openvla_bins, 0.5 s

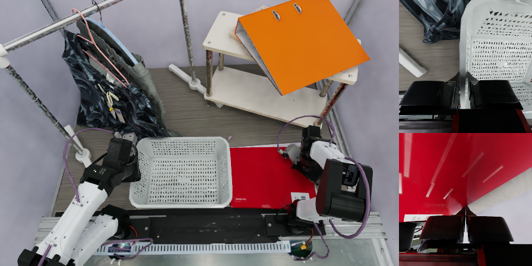R 443 183 979, 30 50 81, 72 -67 15, 0. L -228 144 931, 9 -5 99, 99 -8 -10, 17. Camera 961, -3 -51 -86

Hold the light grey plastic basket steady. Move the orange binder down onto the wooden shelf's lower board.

115 96 106 136 122 126 0 128 128 128 128 128 128 0
